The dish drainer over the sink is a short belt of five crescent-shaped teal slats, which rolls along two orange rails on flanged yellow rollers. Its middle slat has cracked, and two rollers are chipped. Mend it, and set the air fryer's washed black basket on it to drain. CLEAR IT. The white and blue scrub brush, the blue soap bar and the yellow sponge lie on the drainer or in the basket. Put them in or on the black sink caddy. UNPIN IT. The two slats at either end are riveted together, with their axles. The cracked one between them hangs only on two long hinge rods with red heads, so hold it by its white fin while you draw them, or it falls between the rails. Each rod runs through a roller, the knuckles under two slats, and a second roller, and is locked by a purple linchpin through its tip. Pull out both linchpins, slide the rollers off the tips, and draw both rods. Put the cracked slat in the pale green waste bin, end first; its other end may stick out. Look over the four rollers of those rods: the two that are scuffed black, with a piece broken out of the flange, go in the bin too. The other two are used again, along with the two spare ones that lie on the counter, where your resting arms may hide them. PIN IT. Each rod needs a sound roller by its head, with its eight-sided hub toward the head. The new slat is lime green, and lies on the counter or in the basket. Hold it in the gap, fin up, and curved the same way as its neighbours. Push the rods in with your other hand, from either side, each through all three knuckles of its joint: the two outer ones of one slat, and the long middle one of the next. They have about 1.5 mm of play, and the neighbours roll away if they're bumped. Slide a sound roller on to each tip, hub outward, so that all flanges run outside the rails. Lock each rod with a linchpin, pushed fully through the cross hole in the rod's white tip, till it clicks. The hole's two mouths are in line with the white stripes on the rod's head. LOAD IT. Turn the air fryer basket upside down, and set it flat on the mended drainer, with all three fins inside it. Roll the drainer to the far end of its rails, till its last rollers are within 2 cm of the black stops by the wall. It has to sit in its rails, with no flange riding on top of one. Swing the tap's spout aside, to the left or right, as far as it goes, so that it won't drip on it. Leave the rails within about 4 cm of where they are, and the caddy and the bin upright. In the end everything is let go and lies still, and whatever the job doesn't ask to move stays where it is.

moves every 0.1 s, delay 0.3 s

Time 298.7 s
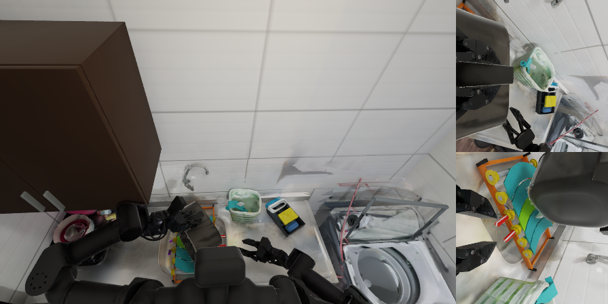C546 R528800362424550542549500587039e623729273 L472735371559567545561500421032e369690296

L522500516503497495490
L522501517503496496490
L522501517504496496490
L521500518504497495490
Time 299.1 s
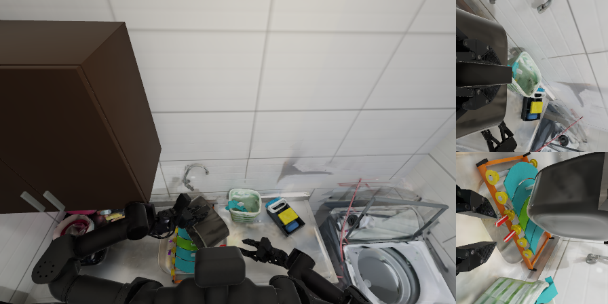C546 R528800362424550542549500587039e623729273 L481733380560559554566501425032e371688303

L521500517504497495490
L521500518504496496490
L522500518504496496490
L522500517504496495490
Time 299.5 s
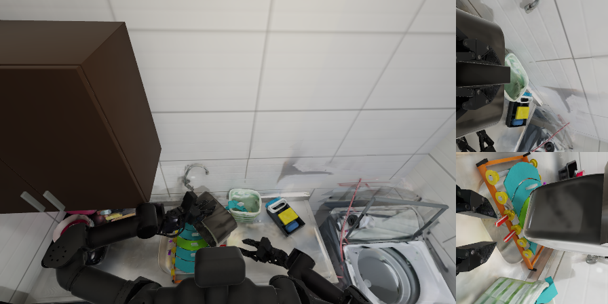C546 R528800362424550542549500587039e623729273 L488732386560552560570501429032e374686310

L522500517503496495490
L514501509501498498490
L506501502
hold
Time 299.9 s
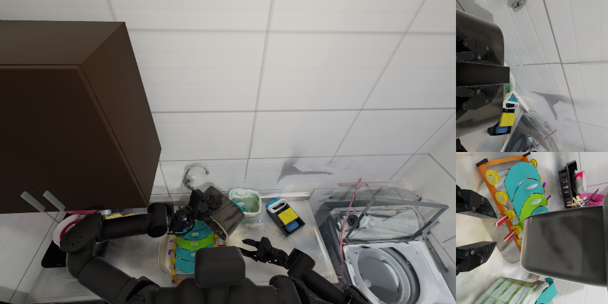C546 R528800362424550542549500587039e623729273 L496731394559544568575500434032e379686319

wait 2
L491504497
L481510494
L473517494
L472518495
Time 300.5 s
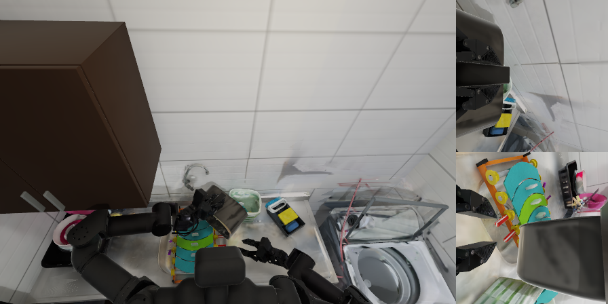C546 R528800362424550542549500587039e623729273 L498731395559543568576500434032e380687321

L471517498
L471517499
L474514500
L479511500
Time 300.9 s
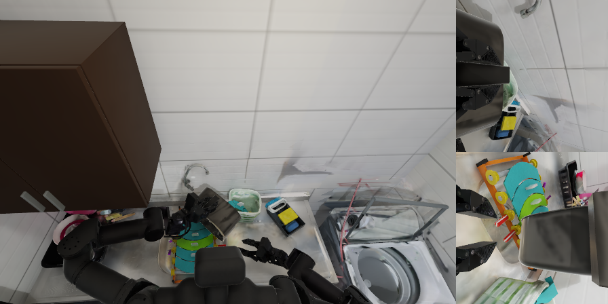C546 R528800362424550542549500587039e623729273 L488737394559543568575500434032e375692312

L482506501
L482505501
L489503501
L496500500
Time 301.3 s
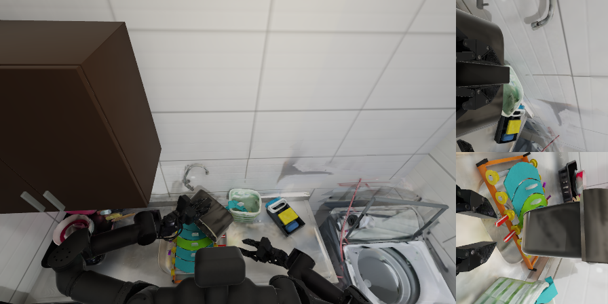C546 R528800362424550542549500587039e623729273 L479742394559543568575500434032e371695305

L500499499
hold
hold
hold
